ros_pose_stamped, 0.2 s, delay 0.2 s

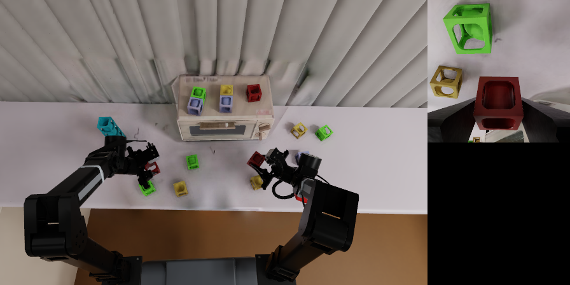R 353 -214 120, 53 75 -39, -79 61 10, 45. L 340 180 98, 22 -43 -87, 88 47 -1, 44. Camera 56 -47 960, 41 -1 -91, -1 -100 0
right_pose: {position: {x: 0.3529, y: -0.2138, z: 0.1203}, orientation: {x: -0.343, y: 0.761, z: 0.278, w: 0.476}}
right_gripper: {position: 0.0445}
left_pose: {position: {x: 0.3397, y: 0.1800, z: 0.0979}, orientation: {x: 0.495, y: 0.832, z: -0.134, w: 0.212}}
left_gripper: {position: 0.0444}

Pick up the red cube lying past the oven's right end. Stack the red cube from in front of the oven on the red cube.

right_pose: {position: {x: 0.3524, y: -0.1498, z: 0.1280}, orientation: {x: -0.347, y: 0.748, z: 0.286, w: 0.488}}
right_gripper: {position: 0.0247}
left_pose: {position: {x: 0.3603, y: 0.2309, z: 0.0997}, orientation: {x: 0.366, y: 0.895, z: -0.096, w: 0.237}}
left_gripper: {position: 0.0244}
